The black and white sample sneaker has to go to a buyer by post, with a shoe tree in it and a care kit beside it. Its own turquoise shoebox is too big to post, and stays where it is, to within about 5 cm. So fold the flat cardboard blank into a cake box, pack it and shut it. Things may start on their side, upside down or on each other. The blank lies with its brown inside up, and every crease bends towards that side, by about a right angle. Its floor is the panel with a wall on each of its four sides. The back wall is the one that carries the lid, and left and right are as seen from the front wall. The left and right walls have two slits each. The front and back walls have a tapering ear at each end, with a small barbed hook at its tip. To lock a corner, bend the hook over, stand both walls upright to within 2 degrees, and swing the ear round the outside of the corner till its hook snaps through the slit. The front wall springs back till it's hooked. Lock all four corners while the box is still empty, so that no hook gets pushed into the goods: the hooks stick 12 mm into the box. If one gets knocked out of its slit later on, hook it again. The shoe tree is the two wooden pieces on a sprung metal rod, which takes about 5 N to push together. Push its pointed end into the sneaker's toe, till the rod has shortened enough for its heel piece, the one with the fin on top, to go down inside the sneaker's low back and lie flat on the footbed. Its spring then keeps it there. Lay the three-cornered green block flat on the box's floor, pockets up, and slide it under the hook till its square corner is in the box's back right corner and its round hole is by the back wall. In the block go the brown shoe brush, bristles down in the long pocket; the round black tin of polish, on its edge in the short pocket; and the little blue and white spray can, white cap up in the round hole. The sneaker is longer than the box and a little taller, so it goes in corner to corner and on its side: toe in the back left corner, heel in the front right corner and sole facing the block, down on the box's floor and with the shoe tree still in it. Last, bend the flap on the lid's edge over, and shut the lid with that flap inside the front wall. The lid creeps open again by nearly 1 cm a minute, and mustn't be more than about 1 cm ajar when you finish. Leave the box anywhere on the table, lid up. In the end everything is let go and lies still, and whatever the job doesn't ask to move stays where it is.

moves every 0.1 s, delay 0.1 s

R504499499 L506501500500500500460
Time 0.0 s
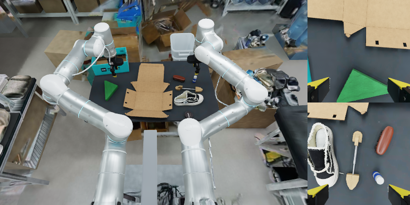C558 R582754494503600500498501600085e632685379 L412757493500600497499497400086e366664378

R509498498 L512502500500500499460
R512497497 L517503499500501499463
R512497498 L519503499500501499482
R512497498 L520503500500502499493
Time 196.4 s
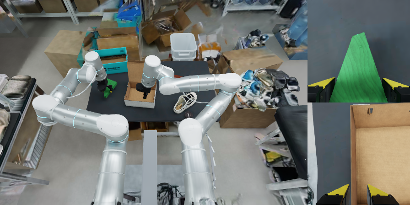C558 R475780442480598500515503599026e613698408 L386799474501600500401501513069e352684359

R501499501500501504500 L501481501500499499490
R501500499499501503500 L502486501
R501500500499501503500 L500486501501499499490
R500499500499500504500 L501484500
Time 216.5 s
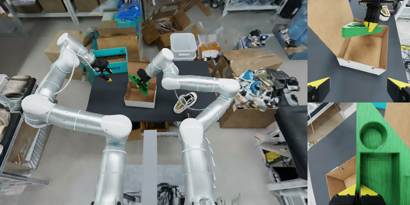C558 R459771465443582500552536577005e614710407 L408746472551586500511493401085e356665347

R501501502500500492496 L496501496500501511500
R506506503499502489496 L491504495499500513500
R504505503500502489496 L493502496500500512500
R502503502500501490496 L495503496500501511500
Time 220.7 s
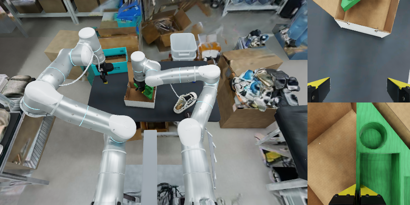C558 R468796467500600500572500570005e587697426 L397748468500600500512500401085e372641348

R501515497
R502519497
R503519497
R503517497
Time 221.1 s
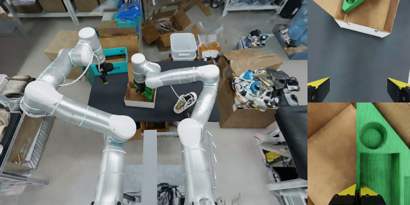C558 R468801467500600500572500570005e586698426 L397748468500600500512500401085e372641348

R503515497
R503514497
R504514497
R504513497
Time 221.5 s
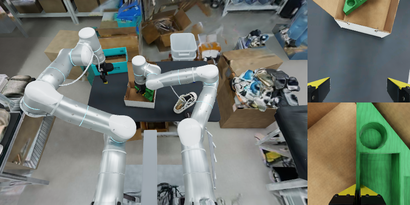C558 R469806467500600500572500570005e586698426 L397748468500600500512500401085e372641348

R503512497
R502508498
R504506498
R506504498
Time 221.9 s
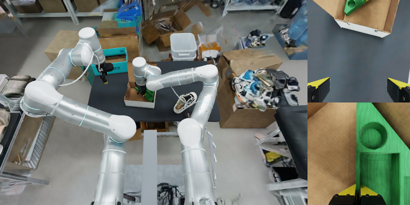C558 R469809467500600500572500570005e585698427 L397748468500600500512500401085e372641348

R508504498
R508504498
R507504498
R506503498
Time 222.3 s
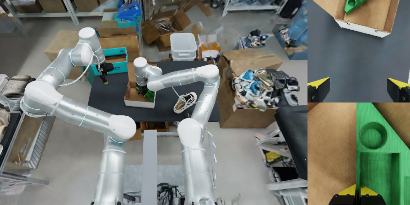C558 R471809467500600500572500570005e587697426 L397748468500600500512500401085e372641348

R505502499
R504502499
R504502499
R505502499
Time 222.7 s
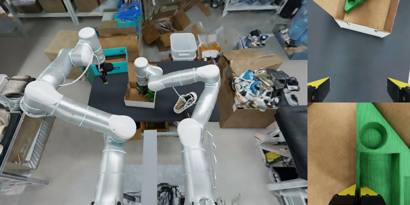C558 R473810467500600500572500570005e588697426 L397748468500600500512500401085e372641348

R505502499
R505503499
R504503499
R504503498
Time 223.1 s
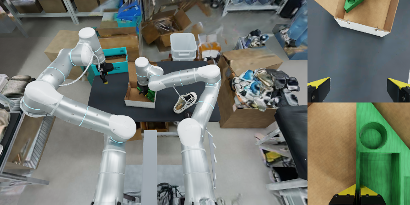C558 R474810468500600500572500570005e588697425 L397748468500600500512500401085e372641348

R503502499
R503503500
R503503501
R503503502
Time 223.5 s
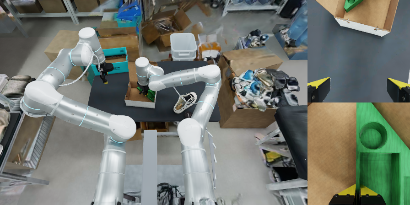C558 R474810468500600500571500570005e589697425 L397748468500600500512500401085e372641348

R503503502
R502502501500501500517
R501502500500501500517
R502502500500500500513
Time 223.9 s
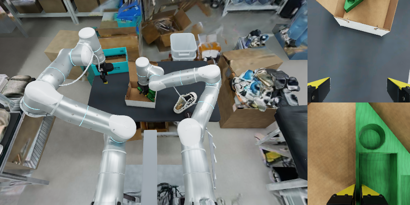C558 R475810469500600500572500570014e589697425 L397748468500600500512500401085e372641348

R502502499
R502502499
R501501499
hold
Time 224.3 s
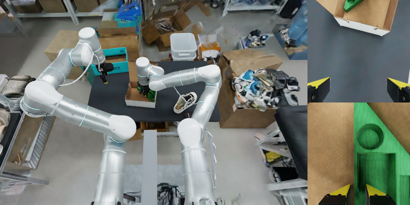C558 R475810469500600500572500570021e589696425 L397748468500600500512500401085e372641348

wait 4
R500494500
R500488500
R498483501
R496481501
R496481501
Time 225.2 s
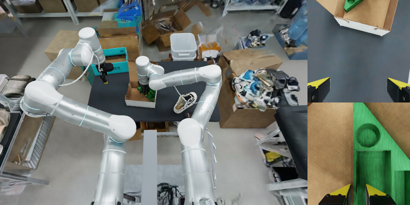C558 R476807468501600500572499570021e590696424 L397748468500600500512500401085e372641348

R496485501
R498485501
R501484500
R500481501
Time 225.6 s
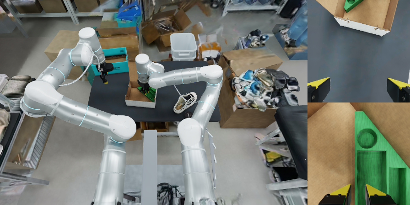C558 R476802468501600500572499570021e591696424 L397748468500600500512500401085e372641348

R499481501
R500482501
R500482500
R500481501
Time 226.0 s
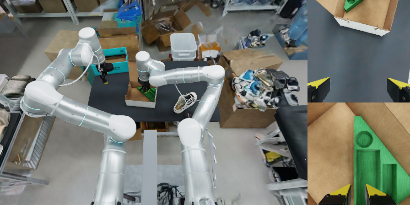C558 R477796468501600500572500570021e593695423 L397748468500600500512500401085e372641348

R499486501
R502487501500500501540
R507488500500499500540
R508486501501499500527
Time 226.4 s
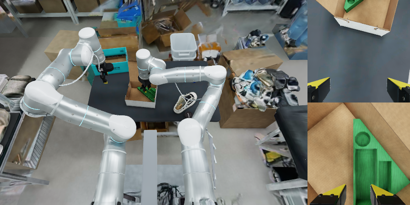C558 R479792468501600500571500570045e594694422 L397748468500600500512500401085e372641348

R508486500500499501507
R509486499500498501500
R510486501
R509486500
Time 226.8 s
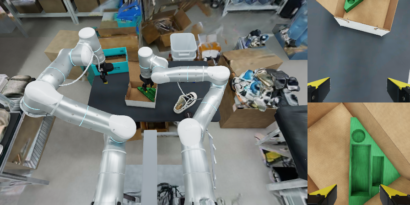C558 R483787468501600500570500572062e598693419 L397748468500600500512500401085e372641348

R506489500500499500500
R506489501
R508489501500499501500
R511488502
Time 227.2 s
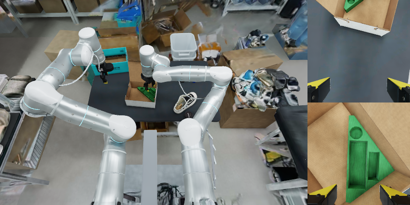C558 R486784468501600499569500573062e600692417 L397748468500600500512500401085e372641348

R512488501501499500500
R511488500
R510488499500498501500
R510488500
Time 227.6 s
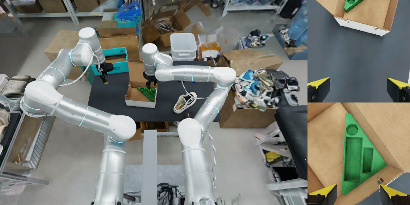C558 R491780468501600500567500574062e604691415 L397748468500600500512500401085e372641348

R508490502
R508491502
R510491502501499500500
R512490503
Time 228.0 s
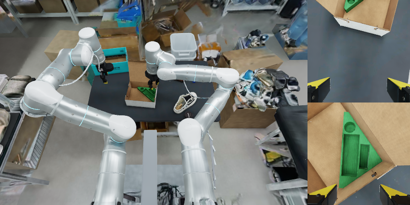C558 R495777468501600500566500575062e607690412 L397748468500600500512500401085e372641348

R512490503500499500500
R513491503500498501500
R512491505
R513491504
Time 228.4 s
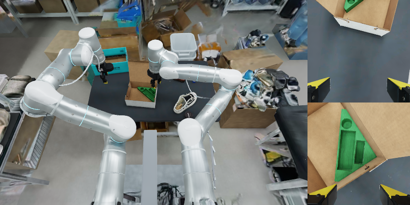C558 R500774469500600500564500577062e610690409 L397748468500600500512500401085e372641348

R509493502
R509493503500499500500
R511494505500497500500
R513493507
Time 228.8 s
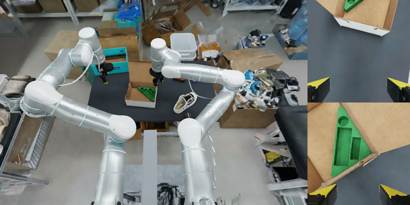C558 R504772470501600500563500578062e613689407 L397748468500600500512500401085e372641348

R514493508501499500500
R514493508
R514494507500499501500
R514494507
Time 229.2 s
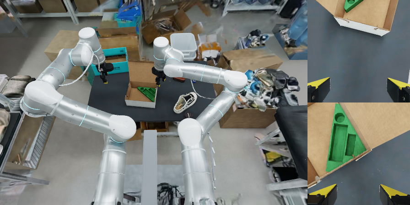C558 R510771472501600500560500580062e615689404 L397748468500600500512500401085e372641348

R511495507500500500500
R511496507500499500500
R512497508500498500500
R514497509
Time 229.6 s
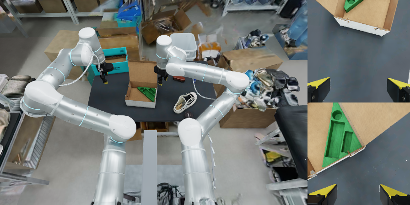C558 R514769474501600500558500582062e617689402 L397748468500600500512500401085e372641348

R514497509500499500500
R515498508
R515498509500499501500
R515498509
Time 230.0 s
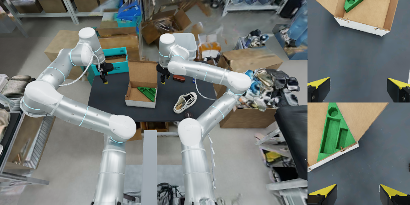C558 R519769477501600500556500583062e619688401 L397748468500600500512500401085e372641348

R512499507
R511500507500499500500
R512500508
R515500509500499500500
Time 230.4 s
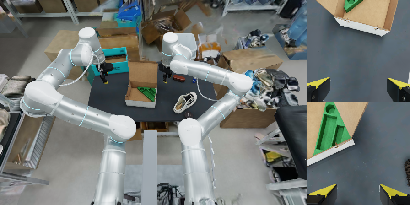C558 R524768479500600500553500585062e620689399 L397748468500600500512500401085e372641348

R515500510
R515500510500499500500
R515500510
R515500510501500500500
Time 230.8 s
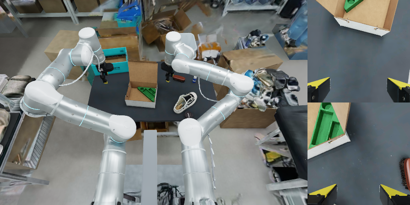C558 R529768482500600500551500586062e622689397 L397748468500600500512500401085e372641348

R512500508
R511500508500499500500
R511500510
R513501511500499500500
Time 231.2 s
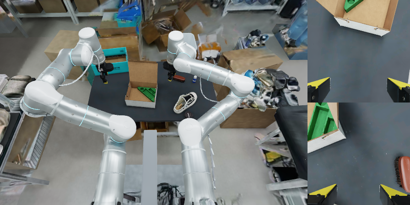C558 R533769485500600500549500587062e623689396 L397748468500600500512500401085e372641348

R514502511500498500500
R514502511
R514501512500499500500
R514501512
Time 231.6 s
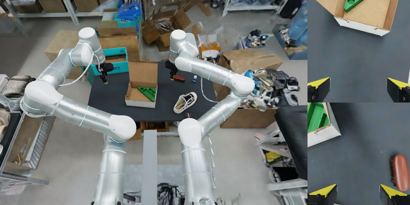C558 R538769489500600500546500589062e623690396 L397748468500600500512500401085e372641348

R511500509500500500500
R511501509
R511502511500499500500
R512504512
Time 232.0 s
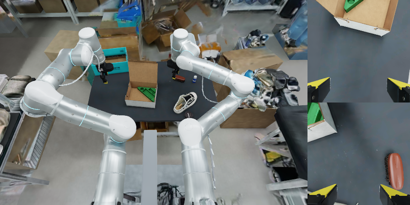C558 R542770492500600500544500590062e623690396 L397748468500600500512500401085e372641348

R512504513500500500500
R511504513500499500500
R510503513
R510503512500499500500
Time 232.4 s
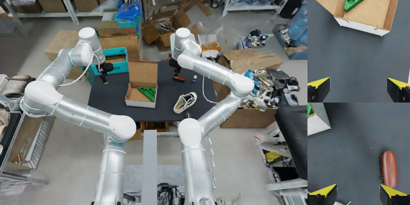C558 R546771496501600500542500591062e623691396 L397748468500600500512500401085e372641348

R508502510
R507504511
R506505513500499501500
R507506513
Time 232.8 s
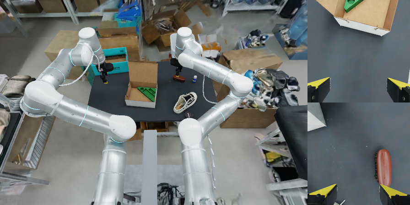C558 R549772500500600500540500592062e622692397 L397748468500600500512500401085e372641348

R508506514
R508506514500499500500
R508506514
R507505513
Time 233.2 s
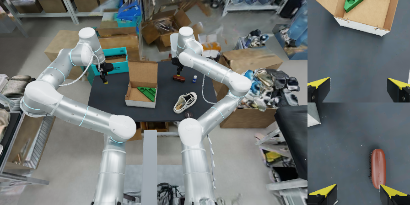C558 R552775505500600500538500592062e621693399 L397748468500600500512500401085e372641348

R506504511501500500500
R505504510
R505505509500499500500
R505504510
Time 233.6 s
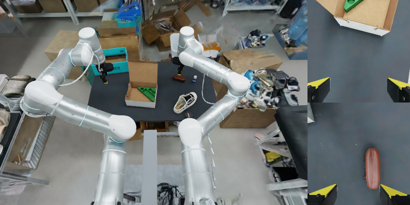C558 R554777508500600500537500593062e620694400 L397748468500600500512500401085e372641348

R504503509
R504503509500500500500
R503503508
R503503507
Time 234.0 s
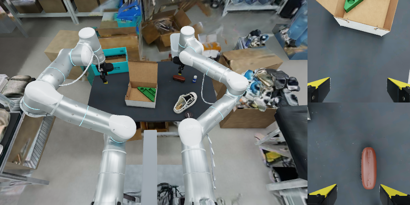C558 R556778511500600500536500593062e619694401 L397748468500600500512500401085e372641348

R503502506500499500500
R503502506
R502502506
R502502505
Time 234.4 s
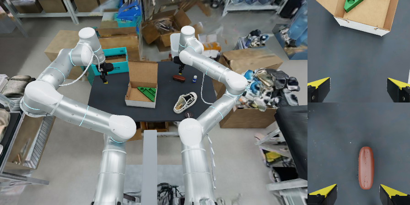C558 R557779513501600500535500594062e618695402 L397748468500600500512500401085e372641348

R502502505
R502501505
R501501504
R501501504
